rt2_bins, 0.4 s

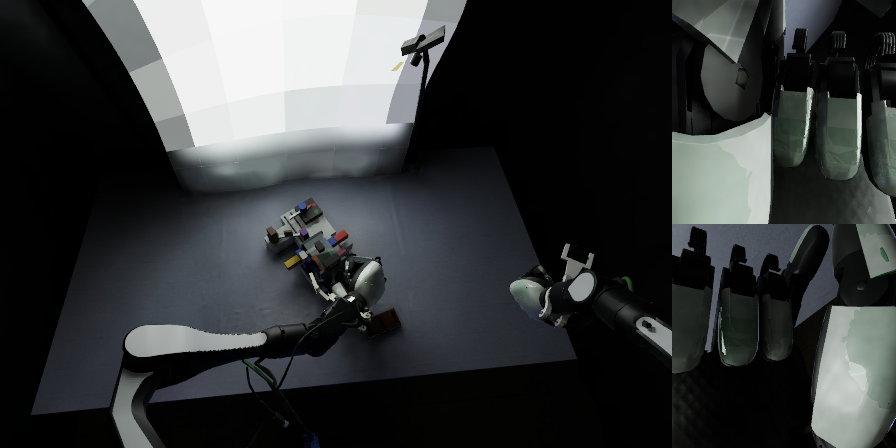R 321 -516 176, -27 -80 -54, -18 -50 84, 9, tips 51 91 63, 56 59 68, 21 75 0, 32 74 -16, 44 72 -32. L 434 -43 82, 32 17 -93, 47 -88 0, 4, tips 37 -87 64, 38 -60 70, 15 -76 5, 31 -74 -7, 46 -73 -20. Camera 135 9 953, 45 -5 -89, -11 -99 0

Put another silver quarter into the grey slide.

0 128 128 128 128 128 128 235 128 128 128 128 128 128 128 128 128 128 128 128 128 128 128 127 127 126 124 130 132 255 128 128 128 128 128 128 128 128 128 128 128 128 128 128 128
